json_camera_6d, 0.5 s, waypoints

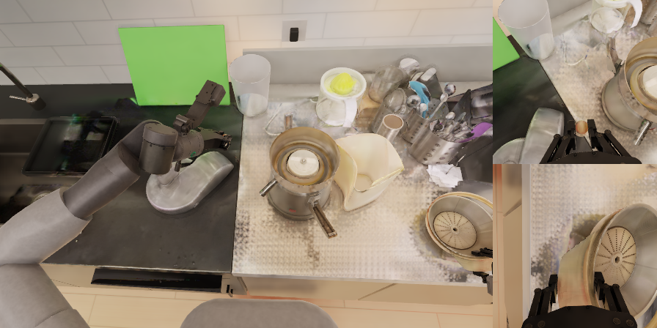R 623 267 792, -28 2 96, -7 -100 0, 47. L -57 -71 758, 42 -18 89, 85 41 -32, 16. Camera 911, -7 -51 -86
{"right": {"position": [0.623, 0.267, 0.792], "rotation": [-0.959, 0.067, -0.276, -0.071, -0.997, 0.002], "gripper": 0.047}, "left": {"position": [-0.057, -0.071, 0.758], "rotation": [0.314, -0.893, -0.323, 0.854, 0.414, -0.315], "gripper": 0.016}}

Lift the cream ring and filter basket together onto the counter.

{"right": {"position": [0.619, 0.267, 0.803], "rotation": [-0.960, 0.043, -0.275, -0.064, -0.996, 0.069], "gripper": 0.046}, "left": {"position": [-0.057, -0.071, 0.758], "rotation": [0.314, -0.893, -0.323, 0.854, 0.414, -0.315], "gripper": 0.000}}
